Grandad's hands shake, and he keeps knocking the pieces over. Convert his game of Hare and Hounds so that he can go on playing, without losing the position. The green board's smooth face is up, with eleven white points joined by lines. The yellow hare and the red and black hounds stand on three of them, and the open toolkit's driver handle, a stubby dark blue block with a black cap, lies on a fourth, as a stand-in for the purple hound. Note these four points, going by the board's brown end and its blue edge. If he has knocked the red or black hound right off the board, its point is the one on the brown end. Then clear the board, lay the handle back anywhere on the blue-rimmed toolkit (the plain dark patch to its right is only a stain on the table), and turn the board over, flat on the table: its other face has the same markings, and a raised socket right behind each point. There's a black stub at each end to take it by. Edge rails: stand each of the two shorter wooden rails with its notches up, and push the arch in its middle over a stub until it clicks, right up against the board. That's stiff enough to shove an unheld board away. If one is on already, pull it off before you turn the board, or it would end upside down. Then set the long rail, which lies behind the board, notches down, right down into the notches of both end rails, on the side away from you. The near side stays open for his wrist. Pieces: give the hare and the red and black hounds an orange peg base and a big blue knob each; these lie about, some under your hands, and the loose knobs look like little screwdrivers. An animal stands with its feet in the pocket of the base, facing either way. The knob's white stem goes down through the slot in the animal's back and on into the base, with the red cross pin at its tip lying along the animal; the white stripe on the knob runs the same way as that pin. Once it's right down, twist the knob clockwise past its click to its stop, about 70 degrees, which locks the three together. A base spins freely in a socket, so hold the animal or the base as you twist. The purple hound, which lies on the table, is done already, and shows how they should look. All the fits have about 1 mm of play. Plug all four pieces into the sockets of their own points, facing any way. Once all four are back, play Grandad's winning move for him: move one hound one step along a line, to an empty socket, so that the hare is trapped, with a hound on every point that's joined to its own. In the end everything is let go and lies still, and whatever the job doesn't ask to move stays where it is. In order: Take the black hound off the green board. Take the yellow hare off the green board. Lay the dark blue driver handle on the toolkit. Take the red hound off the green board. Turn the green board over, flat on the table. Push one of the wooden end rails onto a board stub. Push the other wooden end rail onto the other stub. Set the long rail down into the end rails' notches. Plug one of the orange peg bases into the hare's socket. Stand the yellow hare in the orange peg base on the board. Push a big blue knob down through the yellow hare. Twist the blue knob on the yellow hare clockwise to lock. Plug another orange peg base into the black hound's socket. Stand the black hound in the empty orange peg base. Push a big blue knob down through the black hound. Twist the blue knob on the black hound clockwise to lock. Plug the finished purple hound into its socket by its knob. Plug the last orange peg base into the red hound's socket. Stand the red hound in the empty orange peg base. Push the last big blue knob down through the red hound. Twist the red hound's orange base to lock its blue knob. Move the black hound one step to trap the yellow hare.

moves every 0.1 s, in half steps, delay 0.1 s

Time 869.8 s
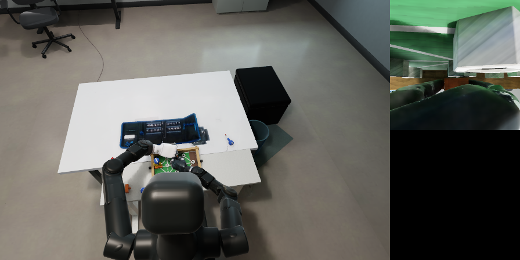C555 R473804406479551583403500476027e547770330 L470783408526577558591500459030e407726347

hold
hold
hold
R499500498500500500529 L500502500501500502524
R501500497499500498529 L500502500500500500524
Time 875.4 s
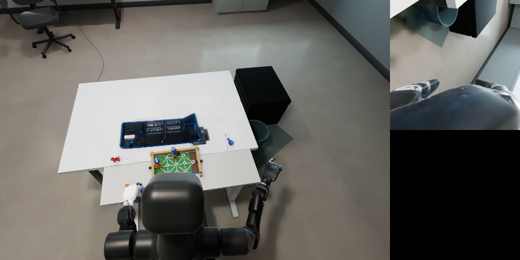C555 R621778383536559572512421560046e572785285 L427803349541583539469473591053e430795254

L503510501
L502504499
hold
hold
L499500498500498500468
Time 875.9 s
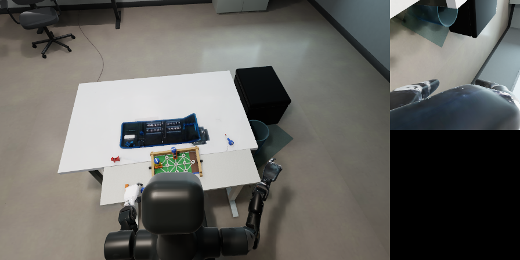C555 R621778383536559572512421560046e572785285 L427805349542582539468473591053e432795254

L499500498500498500468
L500502500502500499485
hold
hold
hold
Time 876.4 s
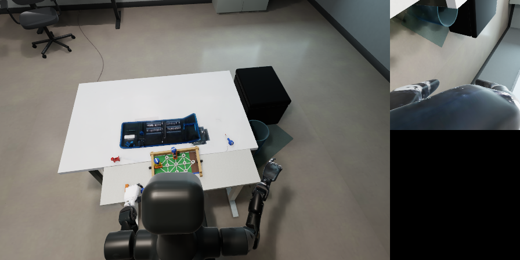C555 R621778383536559572512421560046e572785285 L427805349541582540468473591032e433795254

L502500499500500500506
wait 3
L501472502
L504446505501500502500
L515426526516510524500
L525422544529518544500e504506537
L546424559530526552500e506508556
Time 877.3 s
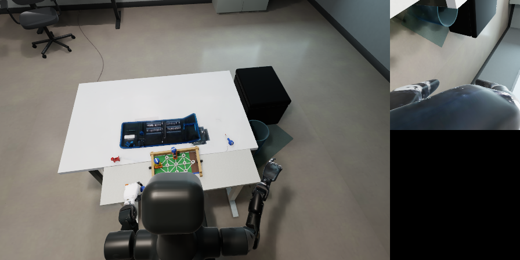C555 R621778383536559572512421560046e572785285 L428797351533585541474467590032e432795258

L557424570526526554500
L569420584525526555500
L577420592523524556500
L580430595519522557500
L580436595515518559500e491482625
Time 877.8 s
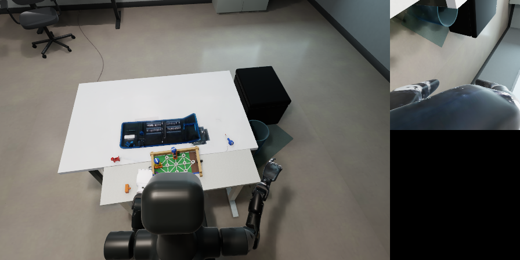C555 R621778383536559572512421560046e572785285 L441782367499585553514447584032e433796275

L574448586514512561500e484476619
L566454581516510565500
L553470565509506565500
L545480551505504565500
L536492541502500564500e483466579
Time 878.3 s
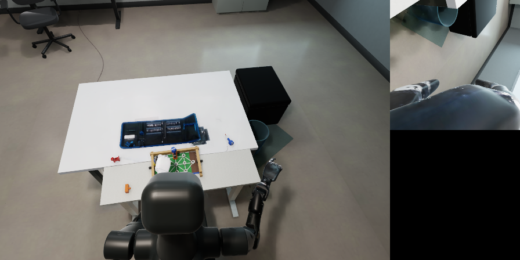C555 R621778383536559572512421560047e572785285 L454774385459569560547459578032e433791298

L532498536501500565500e478462578
L517512530502500547500
L508526520503500523500
L501522508500500506500
L501510502e489494509
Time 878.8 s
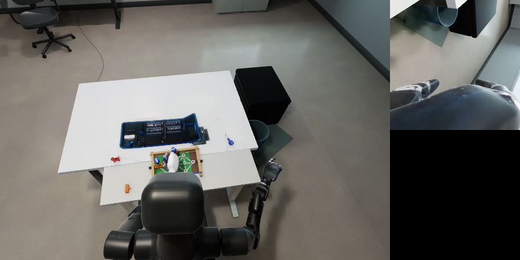C555 R621778383536559572512421560047e572785285 L460778391437550560558479579032e431787309

Le489494511
L497492503
L497494503
L497496503
L498496501
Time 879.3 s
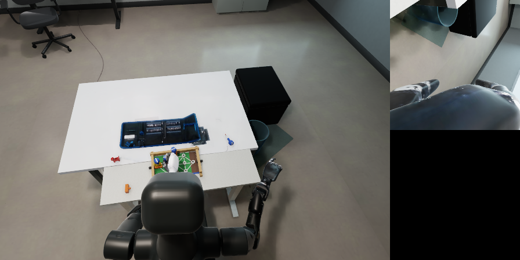C555 R621778383536559572512421560047e572785285 L460779391438550560559479578032e430786309

hold
hold
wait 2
L500504496
L499508492
L499510492
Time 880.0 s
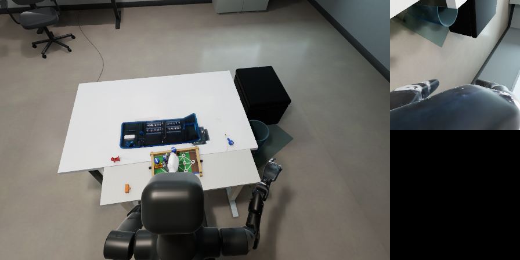C555 R621778383536559572512421560047e572785285 L460779391438550560559479578031e429786309

L498510494
L497508499e489496505
L498508501e490496506
L498510501
L500510500
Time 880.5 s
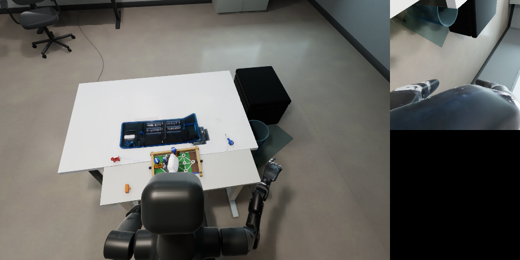C555 R621778383536559572512421560047e572785285 L460781390438550560558478578031e428786309

L500514500
L501518502
L502520504
L501518502
L501510502
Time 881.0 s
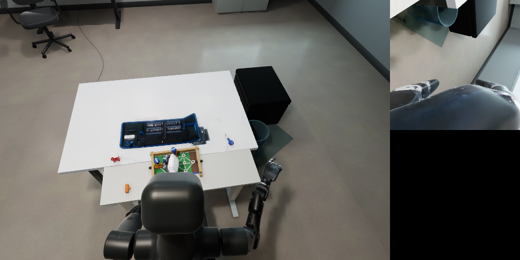C555 R621778383536559572512421560047e572785285 L460784391437550560558478579031e428786309

L502504499
L502504499
L502504499
L502504499
L502504499
L499504498
L499504498
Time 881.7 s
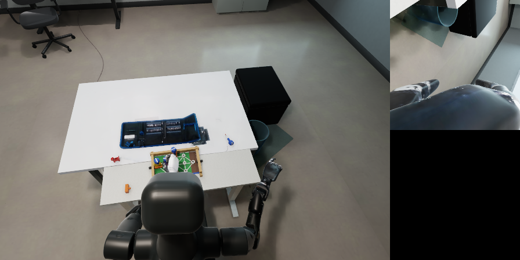C555 R621778383536559572512421560047e572785285 L460784391437549560558478578031e428787309

hold
L500502500500500500524
L500502500500500500524
L500502500500500500514
L503496501
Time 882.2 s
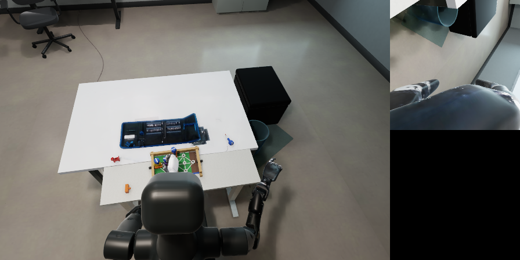C555 R621778383536559572512421560047e572785285 L460785391437549560558479579045e428787308

L503496501
L503496501
hold
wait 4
L509478485501500497523
L520458470501500497523
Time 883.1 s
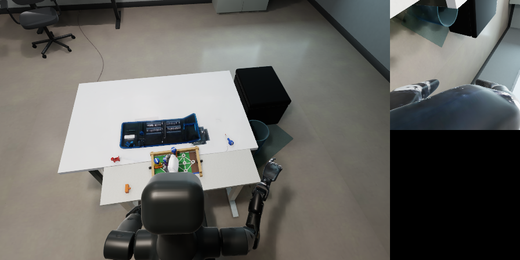C555 R621778383536559572512421560047e572785285 L460784390437550560558479578051e428787308

L502458462500504470513
L478468462499506444500
L439482458493500436500
L424494458489498435500
L399500449486494441500
